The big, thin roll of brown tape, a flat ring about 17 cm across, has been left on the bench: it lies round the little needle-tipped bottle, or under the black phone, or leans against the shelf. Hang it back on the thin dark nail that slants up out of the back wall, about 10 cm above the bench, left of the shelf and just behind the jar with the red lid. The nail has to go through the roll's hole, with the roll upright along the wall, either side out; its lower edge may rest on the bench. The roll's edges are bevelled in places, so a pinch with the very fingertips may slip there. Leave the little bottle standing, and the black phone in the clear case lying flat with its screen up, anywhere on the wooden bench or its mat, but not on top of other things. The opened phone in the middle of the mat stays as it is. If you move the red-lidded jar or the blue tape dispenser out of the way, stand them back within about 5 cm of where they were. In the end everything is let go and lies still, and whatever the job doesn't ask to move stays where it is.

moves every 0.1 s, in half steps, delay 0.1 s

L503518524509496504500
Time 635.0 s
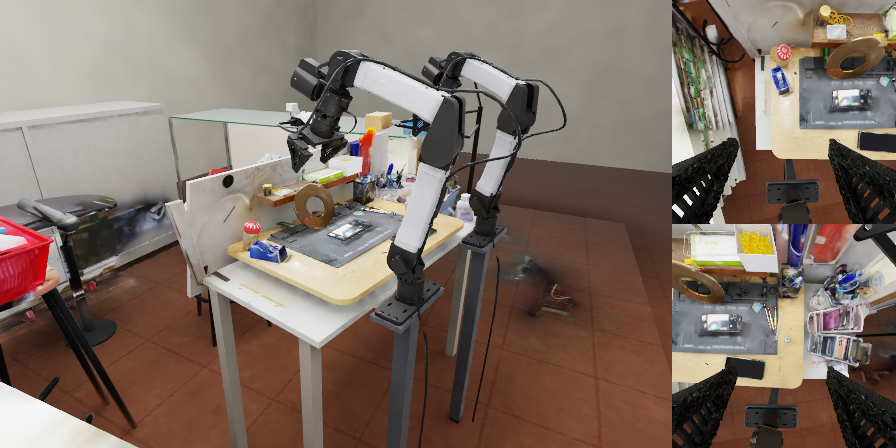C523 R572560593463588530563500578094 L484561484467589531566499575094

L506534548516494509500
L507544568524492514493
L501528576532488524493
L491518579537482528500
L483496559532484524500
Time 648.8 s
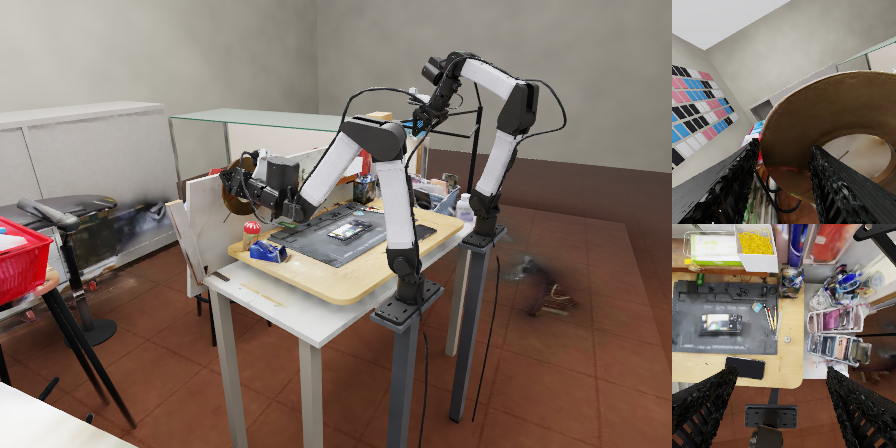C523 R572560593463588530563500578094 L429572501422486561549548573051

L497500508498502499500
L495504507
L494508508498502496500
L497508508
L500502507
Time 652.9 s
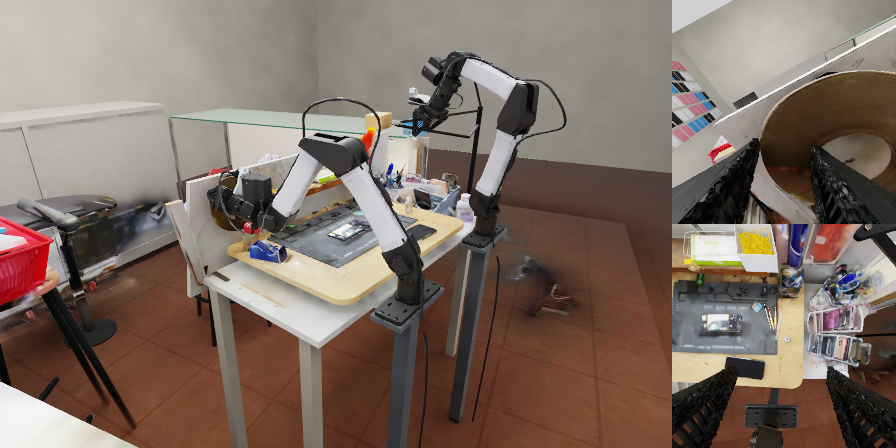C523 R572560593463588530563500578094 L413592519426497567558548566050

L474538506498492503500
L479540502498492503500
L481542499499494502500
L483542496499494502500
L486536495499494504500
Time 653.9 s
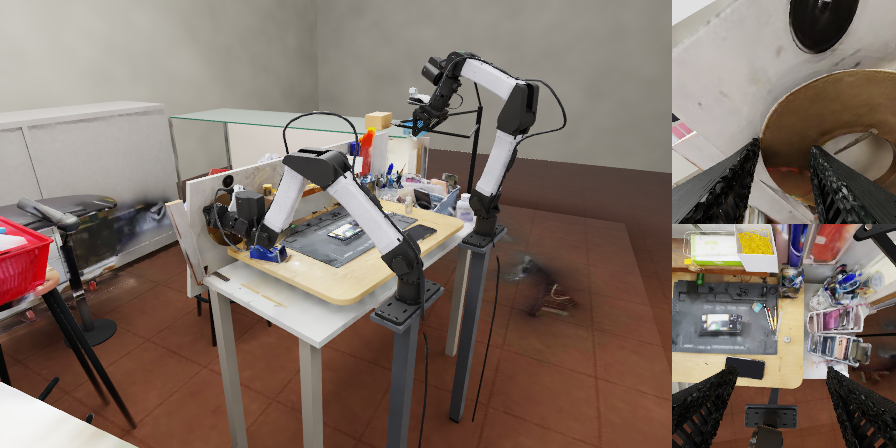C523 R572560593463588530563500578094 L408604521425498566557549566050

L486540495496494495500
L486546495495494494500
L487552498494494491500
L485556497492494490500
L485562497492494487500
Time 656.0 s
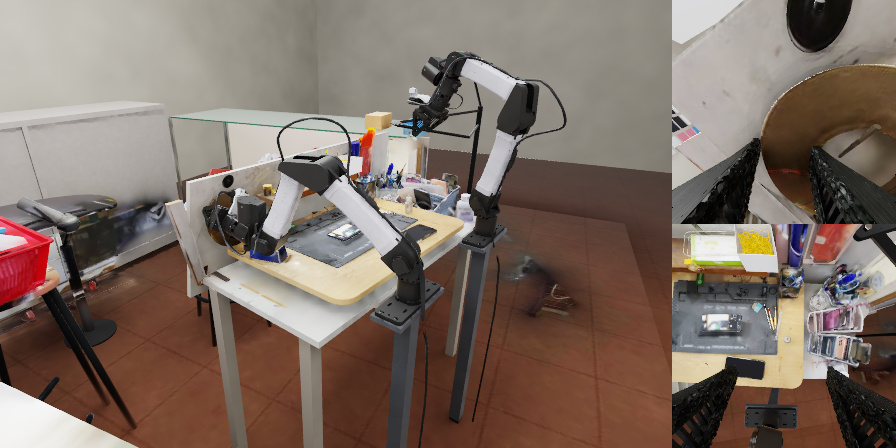C523 R572560593463588530563500578094 L407605521426491566553551567049

L498544496496498492505
L499542497497498493500
L501538498499500494500
L501540498497498493500
L501540498497498493500
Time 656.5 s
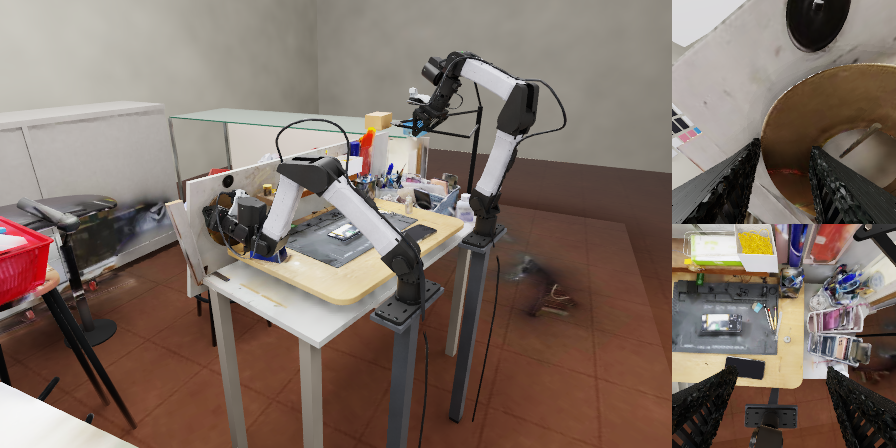C523 R572560593463588530563500578094 L407604521426489566553551568049

L501540498496500492500
L501540496496498492500
L501540498496498492500
L503540499496500492500
L501540498496498492500
L501540498496498492500
L501540498496498492500
L501540496496498492500
L501540496496498492500
L501538496496498492500
L501538498497498491500
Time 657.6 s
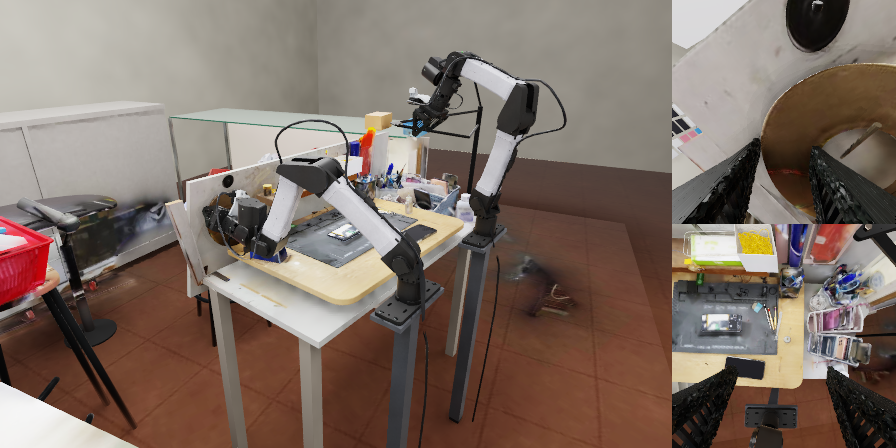C523 R572560593463588530563500578094 L407604521426488566552552568048

L501538498497500491500
L501538498497498491500
L501540496496498492500
L501540498497498491500
L501538496495498489500
L499540497495498489500
L501540496495498489500
L501540498495498489500
L501540498495498489500
L499540497495498489500
L501538496495498489500
L501540496495498489500
L502526497495498489500
L504510498495498489500
L504512498495498489525
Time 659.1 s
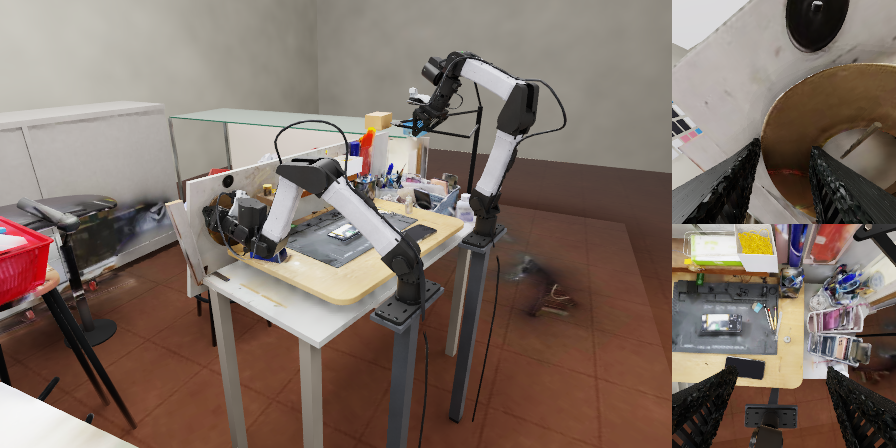C523 R572560593463588530563500578094 L407604521426487566552552568048

L504512498495498489525
L501508496496498492515
L500500493497496493500
L500500493497496493500
L501500496497496493500
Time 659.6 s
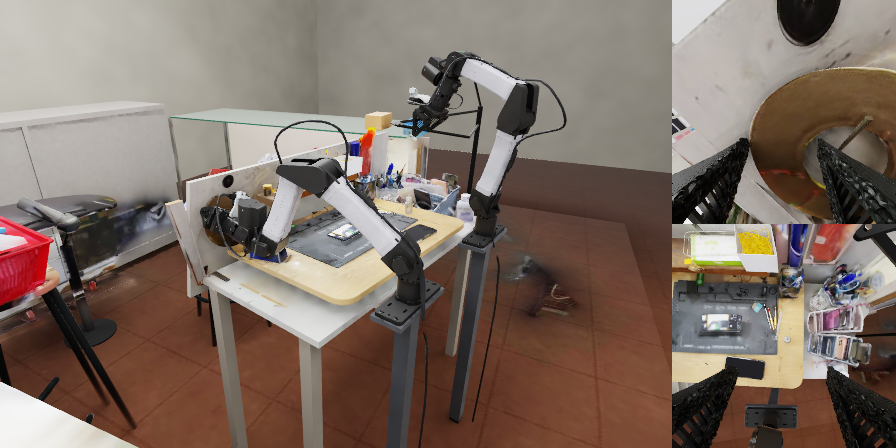C523 R572560593463588530563500578094 L408606522427490567554551567072

L501500496497496493500
L501500496497496493500
L500500493497496493500
L500500493497496493500
L500500493497496493500
L501500496497496493500
L501500496497496493500
L500500493497496493500
L513498482500494490500
L526496469502492487500
L538486456505492479500
L543470452509492477500
L540446452509492470500
L532430450508490464500
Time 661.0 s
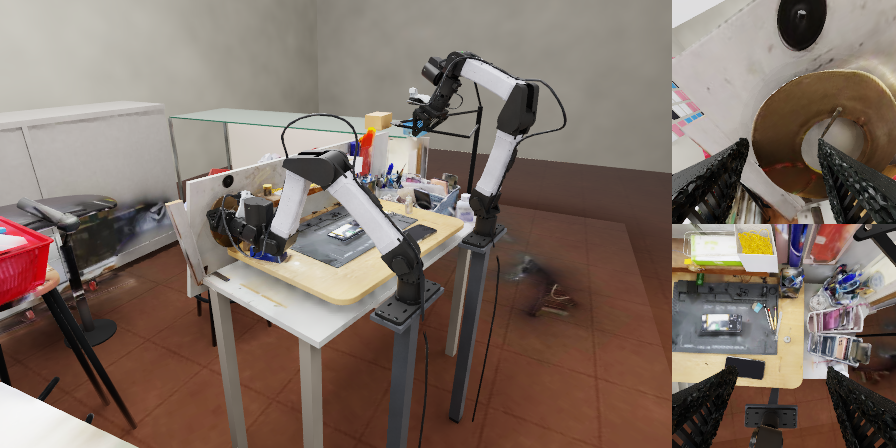C523 R572560593463588530563500578094 L413607519425497566557547567073

L529422447507490459500
L529430447506490453500
L534454448503492446500
L537478450499492441500
L535496456499494446500
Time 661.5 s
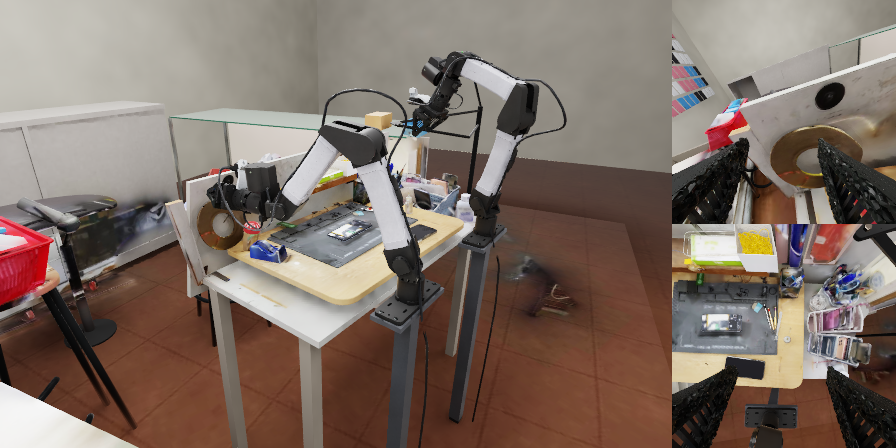C523 R572560593463588530563500578094 L419587510423510563563531571073

L531498466500496451500
L522498479501498467500
L515494489502500480500
L512488494504500491500
L508480496
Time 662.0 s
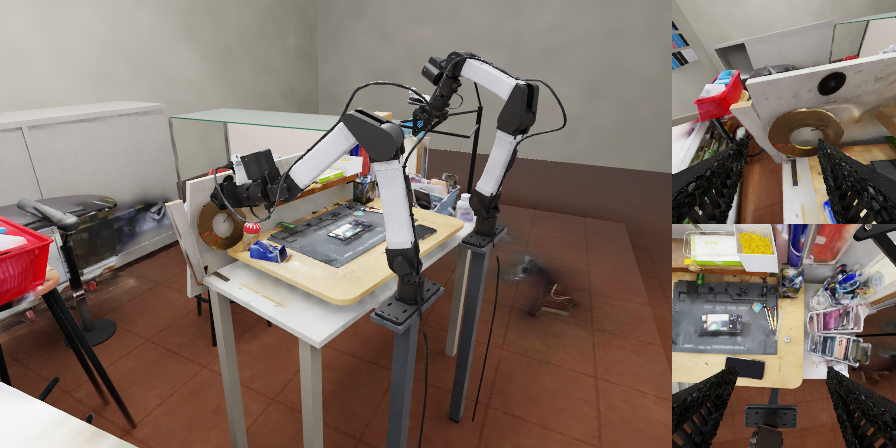C523 R572560593463588530563500578094 L423589505426530560566518573073

L505470496
L504466498505502503500
L504464498505502506500
L504466498505502506500
L501468498505502506500
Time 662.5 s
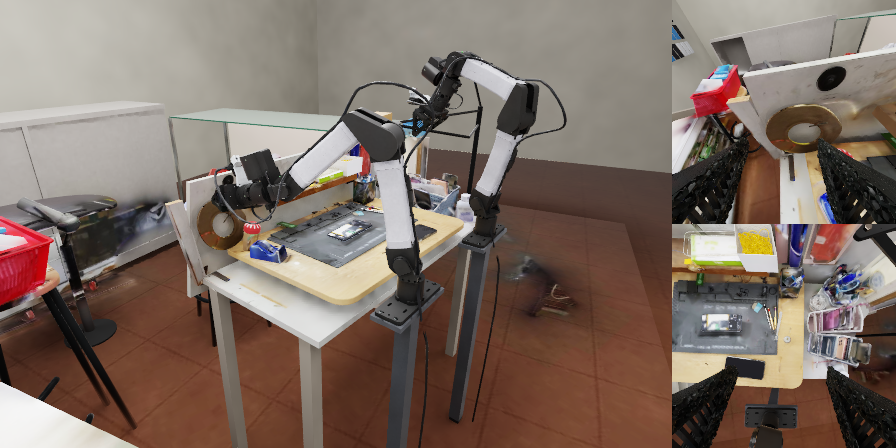C523 R572560593463588530563500578094 L424590505427532560567516573073

L501470498504502505500
L501470498504502505500
L501470498504500505500
L501468498505500506500
L501468498505500506500
L501468498505502506500
L501468498504502508500
L501468498504502508500
L501468498504500508500
L501468498504500508500
L501468498504500508500
L501468498504500508500
L501468498504500508500
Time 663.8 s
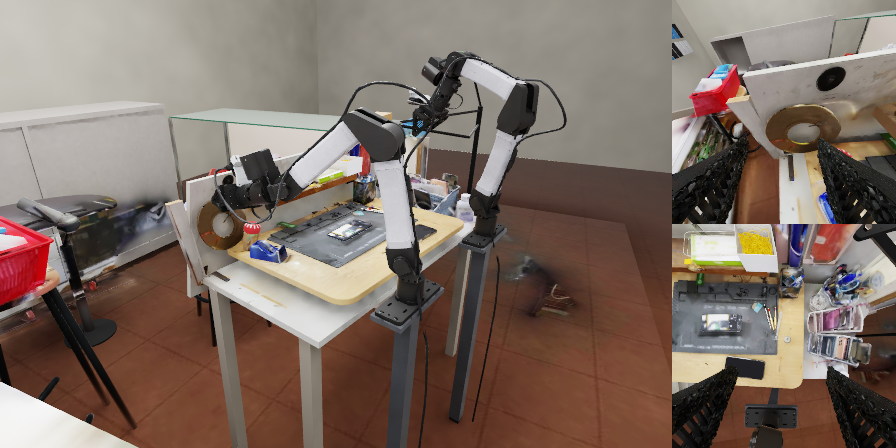C523 R572560593463588530563500578094 L424589505427532560567515573073

L501472498503500507500
L500482500
L498490499
L497496501
L497496501
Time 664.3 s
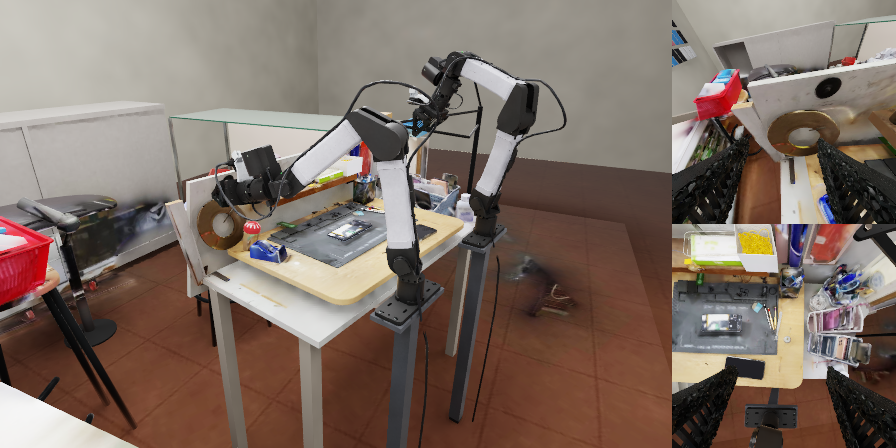C523 R572560593463588530563500578094 L424586505426529561566516573073

L497496501
L497496501
L497496501
L497496501
L497496501
L497496501
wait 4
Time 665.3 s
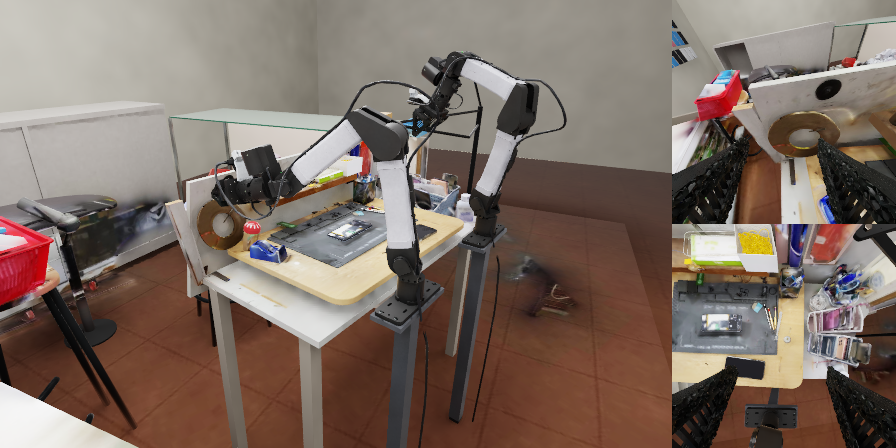C523 R572560593463588530563500578094 L424586505426529561566516573073

done
